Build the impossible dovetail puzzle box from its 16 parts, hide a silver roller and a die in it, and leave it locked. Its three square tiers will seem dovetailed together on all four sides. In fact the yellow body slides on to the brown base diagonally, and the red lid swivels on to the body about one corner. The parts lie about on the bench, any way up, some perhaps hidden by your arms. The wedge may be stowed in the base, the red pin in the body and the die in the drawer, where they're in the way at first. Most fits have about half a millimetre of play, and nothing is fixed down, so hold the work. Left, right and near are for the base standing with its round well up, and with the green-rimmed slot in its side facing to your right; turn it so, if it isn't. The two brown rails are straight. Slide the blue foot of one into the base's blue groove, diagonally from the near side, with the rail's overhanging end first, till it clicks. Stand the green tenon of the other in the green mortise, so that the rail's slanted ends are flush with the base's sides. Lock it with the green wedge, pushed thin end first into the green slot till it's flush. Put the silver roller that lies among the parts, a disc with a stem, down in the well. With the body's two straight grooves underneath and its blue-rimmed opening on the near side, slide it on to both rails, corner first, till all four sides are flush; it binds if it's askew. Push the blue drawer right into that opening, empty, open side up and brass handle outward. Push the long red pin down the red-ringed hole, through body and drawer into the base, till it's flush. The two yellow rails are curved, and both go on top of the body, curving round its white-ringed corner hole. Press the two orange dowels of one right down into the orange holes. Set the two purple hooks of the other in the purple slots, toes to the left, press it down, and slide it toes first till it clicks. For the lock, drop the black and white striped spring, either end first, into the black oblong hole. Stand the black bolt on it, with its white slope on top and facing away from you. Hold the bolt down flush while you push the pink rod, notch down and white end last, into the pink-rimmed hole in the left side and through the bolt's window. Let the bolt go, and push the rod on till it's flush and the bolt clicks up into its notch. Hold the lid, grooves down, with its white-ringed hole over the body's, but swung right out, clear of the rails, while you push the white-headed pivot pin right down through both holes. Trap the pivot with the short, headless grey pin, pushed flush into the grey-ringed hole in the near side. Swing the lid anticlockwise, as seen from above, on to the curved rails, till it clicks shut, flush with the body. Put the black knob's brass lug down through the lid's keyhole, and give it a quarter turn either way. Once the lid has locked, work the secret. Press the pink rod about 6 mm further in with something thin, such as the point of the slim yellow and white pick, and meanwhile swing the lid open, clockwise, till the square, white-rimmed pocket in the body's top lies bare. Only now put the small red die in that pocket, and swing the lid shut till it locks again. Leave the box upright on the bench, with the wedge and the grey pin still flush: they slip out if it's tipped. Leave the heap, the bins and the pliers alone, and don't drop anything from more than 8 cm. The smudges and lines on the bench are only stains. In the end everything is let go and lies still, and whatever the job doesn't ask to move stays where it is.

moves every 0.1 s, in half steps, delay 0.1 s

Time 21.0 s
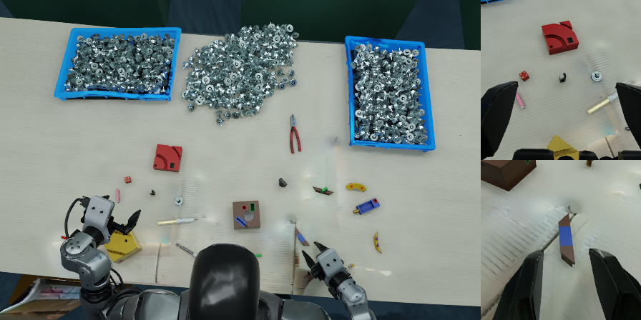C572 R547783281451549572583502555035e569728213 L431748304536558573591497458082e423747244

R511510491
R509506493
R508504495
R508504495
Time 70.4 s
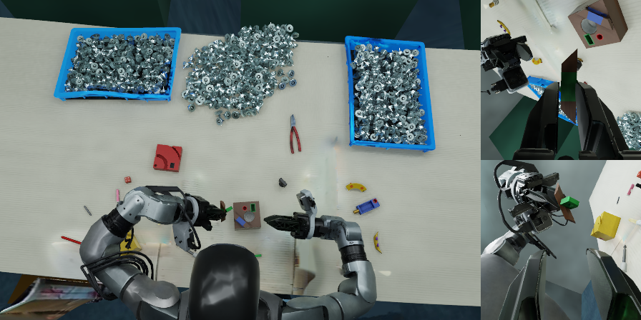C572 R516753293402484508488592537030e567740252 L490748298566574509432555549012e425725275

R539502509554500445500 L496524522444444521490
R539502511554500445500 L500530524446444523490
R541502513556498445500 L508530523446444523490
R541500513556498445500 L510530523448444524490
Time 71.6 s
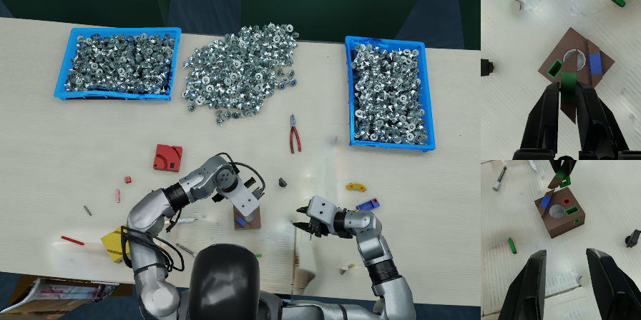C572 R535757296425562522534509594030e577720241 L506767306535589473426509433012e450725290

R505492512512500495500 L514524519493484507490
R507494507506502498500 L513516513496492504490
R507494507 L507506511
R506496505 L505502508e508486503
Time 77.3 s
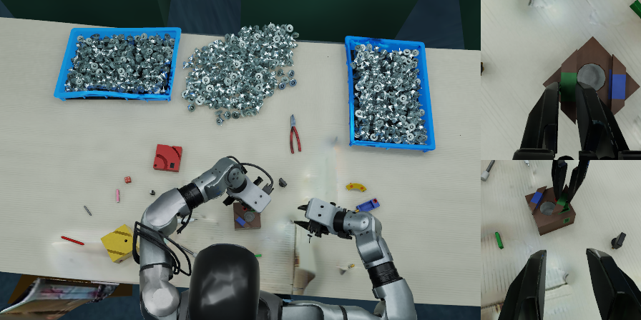C572 R535756298427564525533501594030e577719240 L510775307538588470434503425012e457727291

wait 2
L500502502
L502504502
L502506500
L502508498
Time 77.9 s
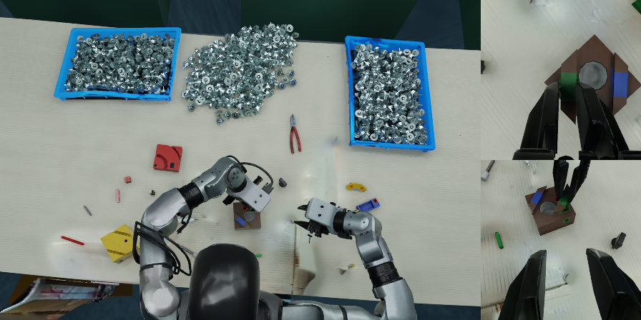C572 R535756298427564525533501594030e577719240 L510775308538588471434503425012e457728291

L500510498
L500512498
L500516496
L498518496
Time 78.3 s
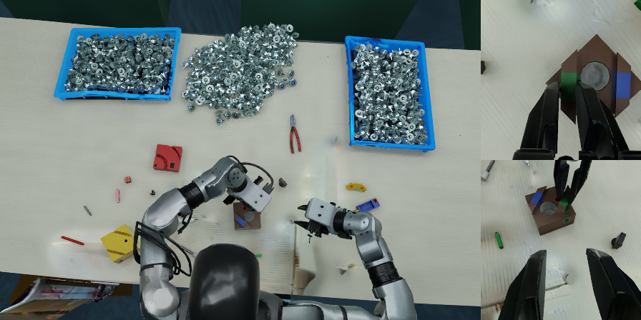C572 R535756298427564525533501594030e577719240 L510776308538588471434504425012e457728291

L498518498
L500500500500500500490
hold
hold
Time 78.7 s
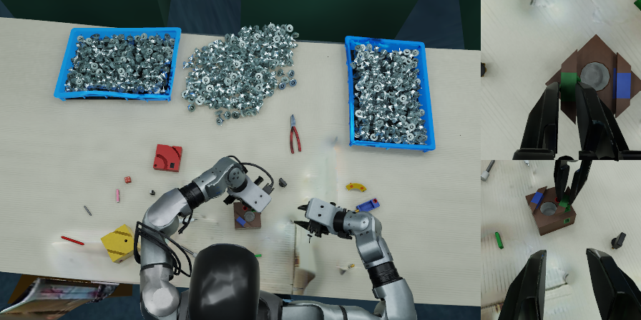C572 R535756298427564525533501594030e577719240 L511776308538588471433504426012e458728291

hold
hold
L498500498
hold
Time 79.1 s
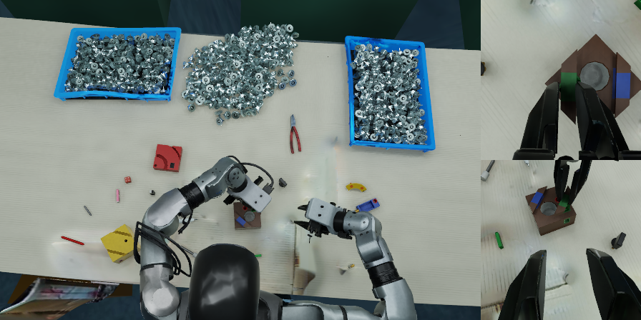C572 R535756298427564525533501594030e577719240 L511776308538588471434504425012e458728291

L498500498
L500504498
L500506498
L500508498
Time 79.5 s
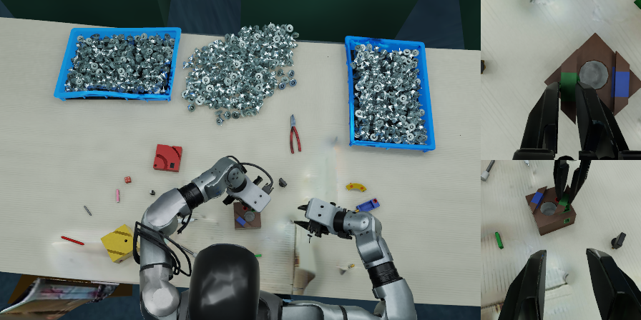C572 R535756298427564525533501594030e577719240 L510776308538588471434504425012e457728291

L500512498
L500510498
L500508498
L500506498
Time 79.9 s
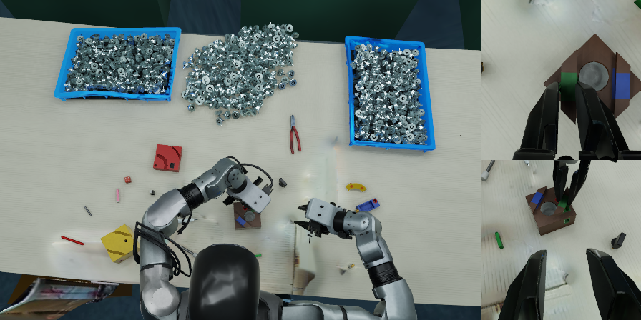C572 R535756298427564525533501594030e577719240 L510776308538588471434504425012e457728291

L500506498
L500506498
L500504498
L500504498
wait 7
L500506500500502500507
L500510500
L500510500
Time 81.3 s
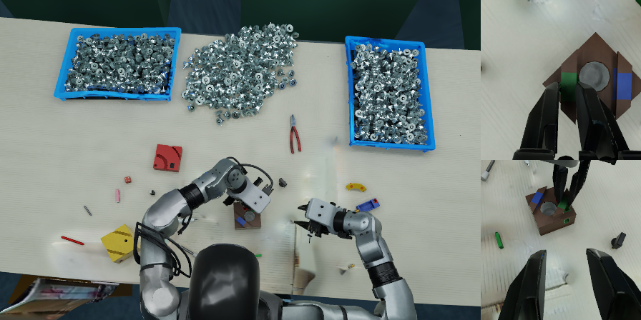C572 R535756298427564525533501594030e577719240 L510778308538588471434504425012e457729291

L500510500
L500512500
L500510500
L500510500
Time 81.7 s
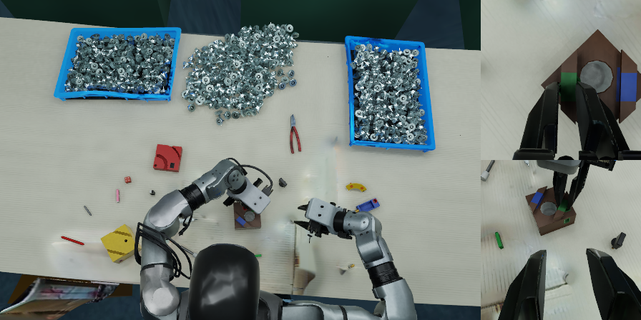C572 R535756298427564525533501594030e577719240 L510780308538588471433504425012e458730291

L498510500
L498510500
L500506500
L500504500
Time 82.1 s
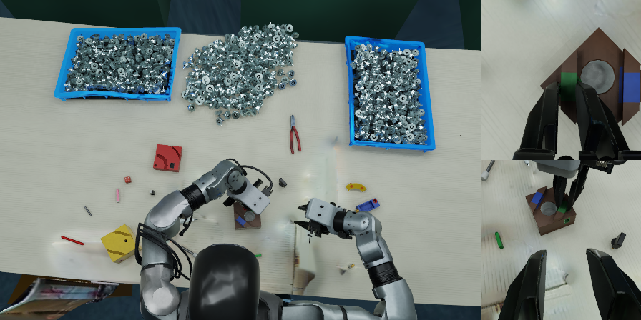C572 R535756298427564525533501594030e577719240 L510781308538588471433505426012e458730290

L500504500
L500500500
hold
hold
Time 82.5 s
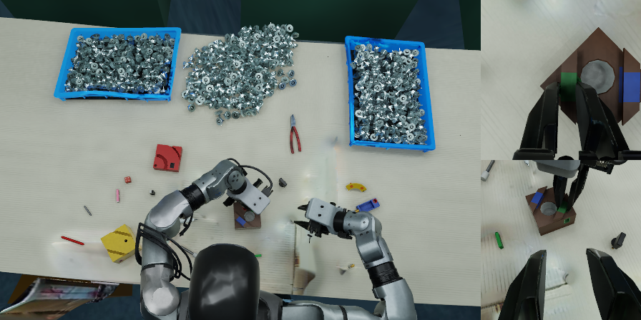C572 R535756298427564525533501594030e577719240 L510781308538588470433504426012e458730290

hold
L500500502500500500514
L500500502500500500508
hold
L502498496
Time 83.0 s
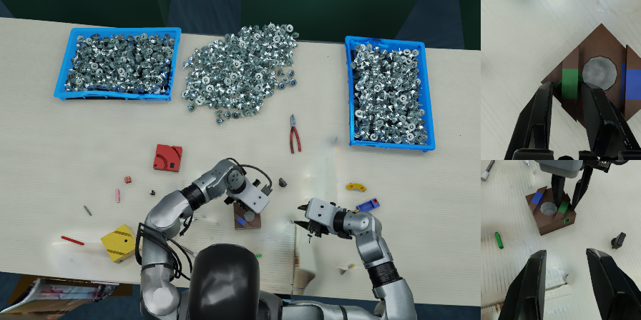C572 R535756298427564525533501594030e577719240 L510781308538588471434504425021e458730290

L502498496
hold
hold
hold
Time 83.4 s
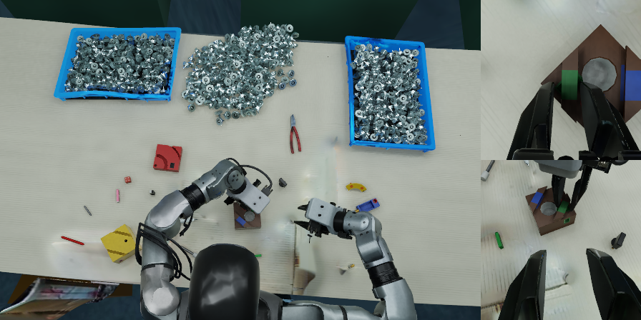C572 R535756298427564525533501594030e577719240 L510781308538588471433504426020e458730290

hold
hold
hold
R484528479499488494500 L488480505
R468556457499476490500 L475458510
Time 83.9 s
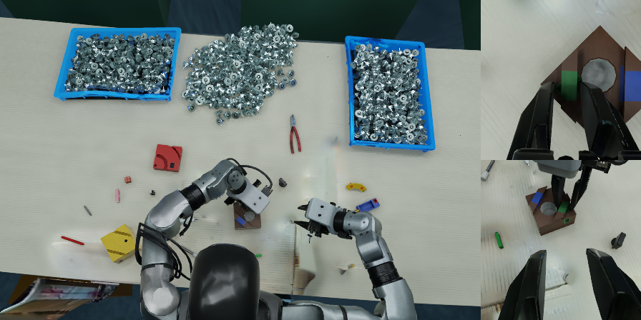C572 R535756298427564525533500594030e577719240 L510781308538588471433504426020e457730290

R455578440497466488500 L456446508499478484500
R454584434497464488500 L450446498495456468500
R452586432497462488500 L439450487494442458500
R452586432497462488500 L446448478494440452500
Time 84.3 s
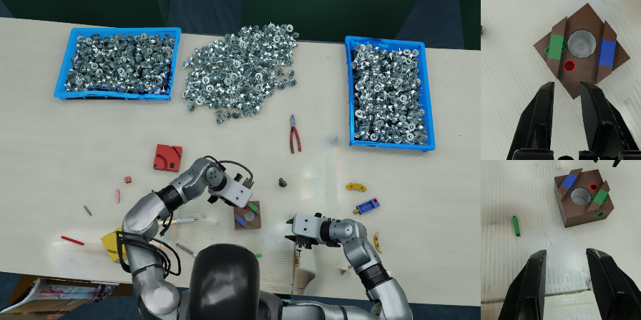C572 R529768289429569512516499599030e576724240 L499774310550584478448508415020e443728287

R450586430497462488500 L444444481496440452500
R452586428497462486500 L444442483496438450500
R468558449497474492500 L443440487498438450500
R483528469498486496500 L441438489500438450500
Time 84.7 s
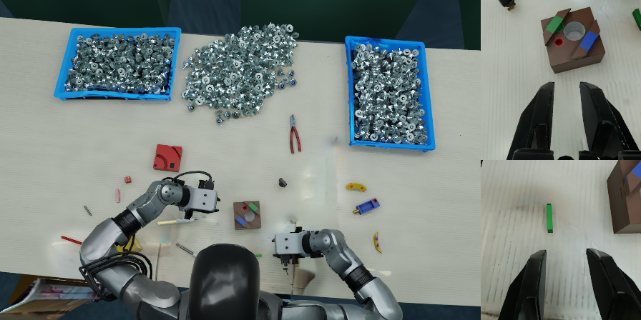C572 R522782279433574498496499600030e574730241 L485769306573568500488512401020e424725271

R493508485 L441434493502438450500
R493504489 L440434497502438450500
R493502489 L448440500502446454500
R491502491 L452446504502452458500
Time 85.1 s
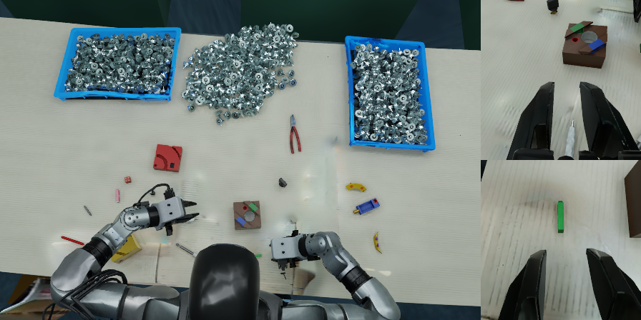C572 R521784277434575496493499600030e574732241 L473761303582549528528508404020e416715256

R491502491 L464462503501464470500
R493502491 L470476501500472478500
R493502491 L480488500499482486500
R493502491 L484496499497488492500
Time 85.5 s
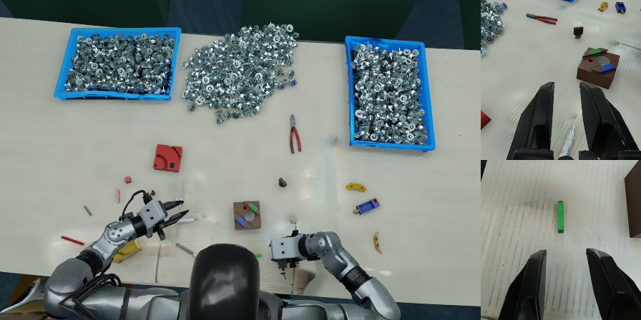C572 R521784277434575496493499600030e574732241 L467754303582533546549502413020e416708253

R493502491 L490502499496492498500
R493502491 L492506499496496500500
R493502491 L494506499
R495500492 L492508499
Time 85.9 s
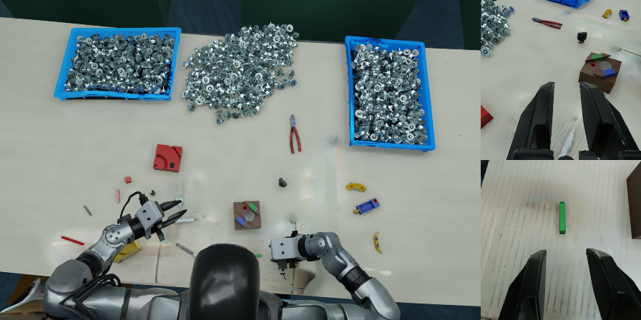C572 R521784277434575495492500600030e574732241 L466754303582532548550501414020e416707252

R496500496 L492508499
L492508499
L494506499
L494506499
L492508499
L492508499
L492508499
L494508499
L494508499
L492508499
L492508499
L492508499
L494506499
L494506499
L494506499
L494506499
L494506499
L494506499
L494506501
L496506498
L496504498
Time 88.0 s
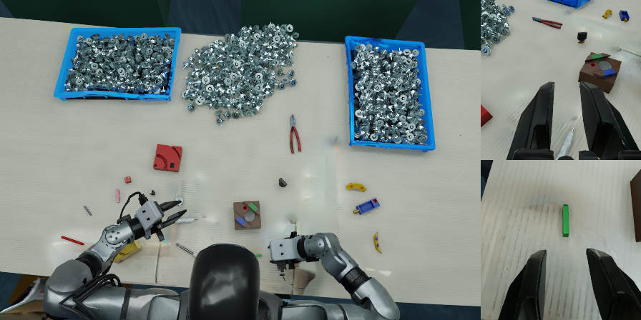C572 R520784276434575494492500600030e574732241 L466754303582532548551500414020e416707252

R490512501498500500495 L496504498
R482520502498500500495 L494506501
R482526502 L494506501
R488526499 L496506500
R490522499 L496504498
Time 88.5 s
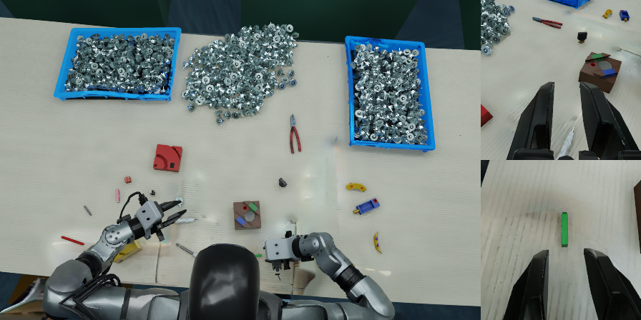C572 R517787276433574494491501600026e572735242 L466754303582532548551500414020e416707252

R492518499 L496504498
R496514500 L496504500
R496512500 L494504501
R494512501 L494506501
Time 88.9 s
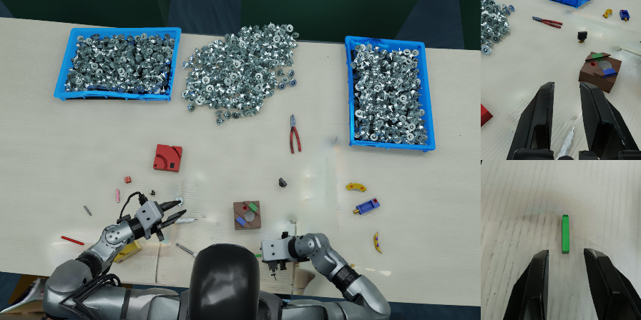C572 R515789276433574493491501600026e571738243 L466754303582532548551500414020e416707252

R492514499 L494504501
R494512499 L496504500
R498508500 L496504498
R502504500 L496504500
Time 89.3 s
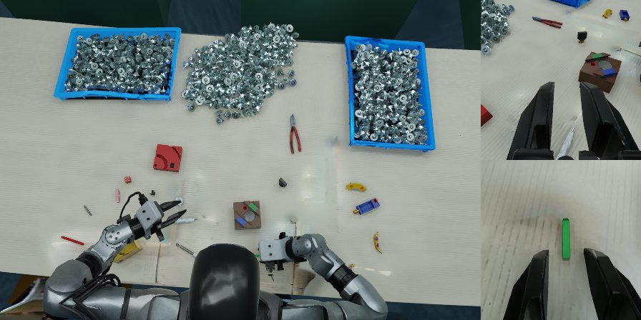C572 R514791276433574494491501600026e570739243 L466754303582532548551500414020e416707252

L496504500
L494504501
R502504500 L494504501
R502504500 L494504501
R502504500 L496504500
R502504500 L496504500
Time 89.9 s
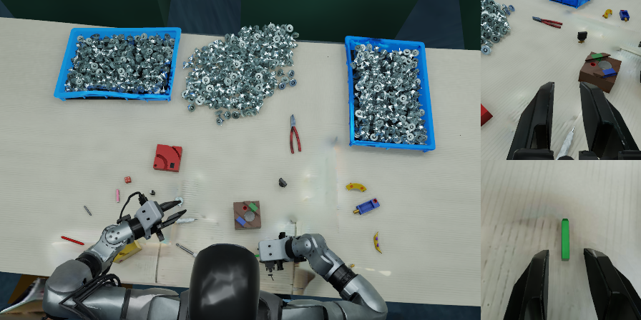C572 R513791276433574494491501600026e570739244 L466754303582532548551500414020e416707252

L496504500
R502502500 L496504500
R502502498 L496504500
R502502498 L496504498
L496504498
L498504500
R502502500 L498502500
R502502500
R502502498
hold
R504502498500502496500
R506500498501502494500
R506500498502500496474
R506500498500500496474
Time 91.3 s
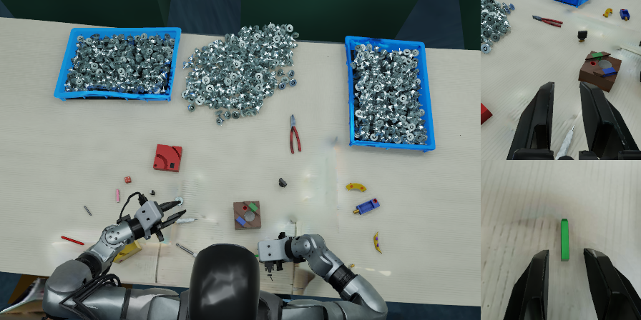C572 R513791277434575495492500600020e570739243 L466754303581532548551500414020e416707252

R502500496498498498487
R504500496498500498495
R502500496498498500495
R502500496500498500495
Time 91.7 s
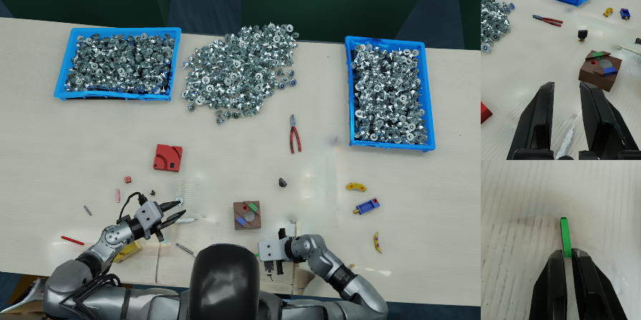C572 R514791277435576495493500600006e570739243 L465754303581533548551500414020e416707252

R502500498
hold
hold
hold
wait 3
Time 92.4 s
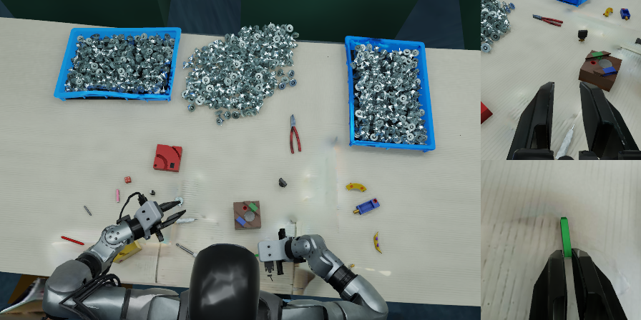C572 R514791276435576495492500600006e570739243 L465754303581533548551500414020e416707252

hold
hold
R502476500 L529526490496516504540
R502452502 L557554481495532510540
R504428518498502502495 L576576478494544519540
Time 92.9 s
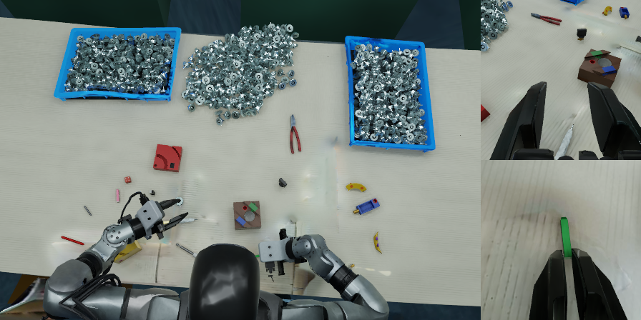C572 R515790276436577495492500600006e571737244 L468757303583534545548499412043e416710253

R499418532497504506495 L575582482496546524528
R509426561495508508495 L571586490496542528516
R515436581493508511495 L568588496497538530505
R524464600493512513495 L569588504497532532500
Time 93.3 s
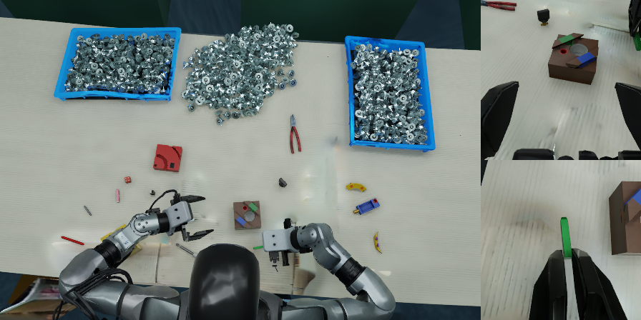C572 R517778283436576494493502600006e572733248 L483769301588543521523501403081e417725259

R525484606493512513495 L569588512495528533500
R527516602495512512495 L543560508496518524500
R528538596497510510495 L512532503497508514500
R524550568499508506495 L496510500501502506500
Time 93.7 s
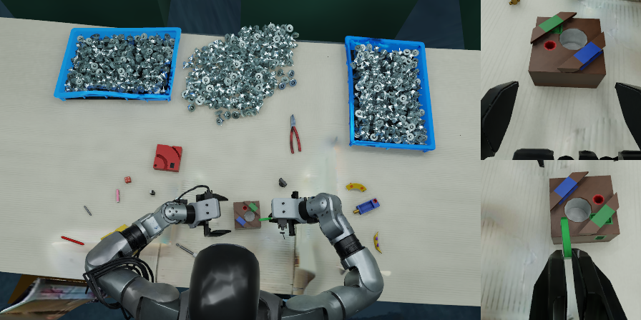C572 R521777300430571495499506600006e567735258 L493781302583556507509500400081e425736269

R518548547 L504498502
R510534525e482500524 L504496500
R504520520e488496521 L506494499
R499506514 L506494499
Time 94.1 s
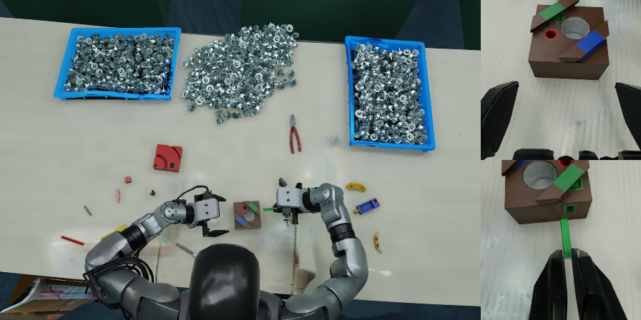C572 R524786307430572496502508600006e562739264 L492782302581558508509500400081e425736269

R493500513504502506495 L508494499
R491494513504500506495 L508494499
R489490511504500506495 L508494499
R489490509504500506495 L508494499
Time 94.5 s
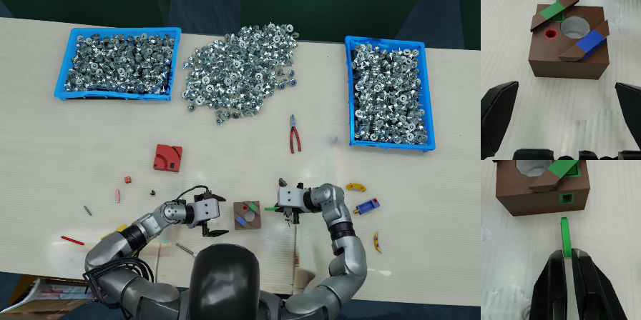C572 R525787308430572496502507600006e561738265 L492782302581558508509500400081e425736269

R489488509504500506495 L508494499
R491488509 L506494499
R491488511 L506494499
R491488511 L504496500
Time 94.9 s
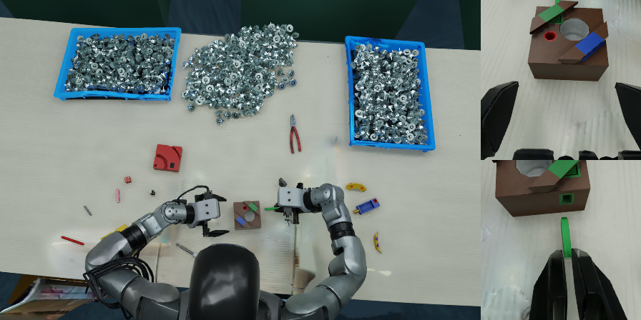C572 R525788308430571496502507600006e561738265 L493782302582557507509501400081e425736269

R491488511 L504498500
R489486511504500504495
R489486511504500504495
R489486509
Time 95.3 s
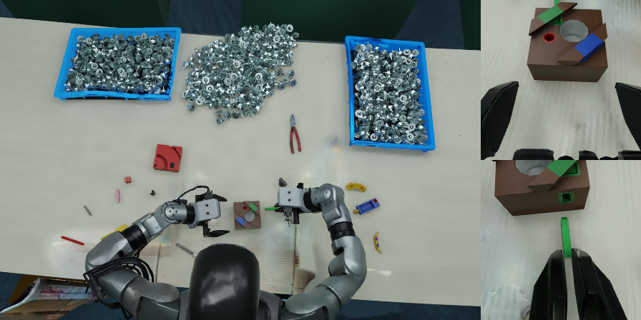C572 R525788308430571496502507600006e561738265 L493782302582557507508501400081e425736269

R491488511
R491488511504500504495
R493490511
R493490511
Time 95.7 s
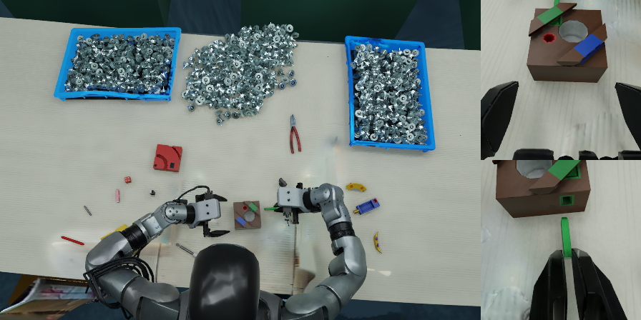C572 R525787308430572496502507600006e561738265 L493782302582557507508501400081e425736269

R493488511504500504495
R491488511504500506495
R491488511504500506495
R491488511504500504495
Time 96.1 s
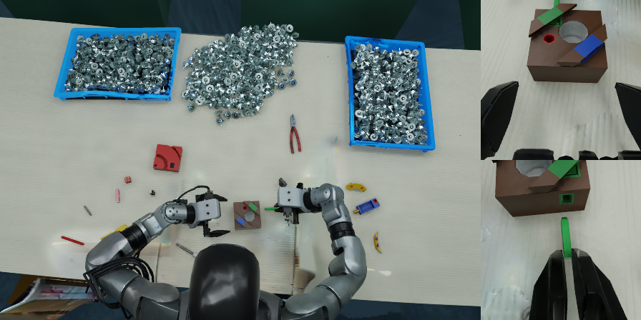C572 R525788308430572496502507600006e561738265 L493782302582557507508501400081e425736269

R489486511504500504495
R489486511504500504495
R491488509504500504495
R491488511504500504495
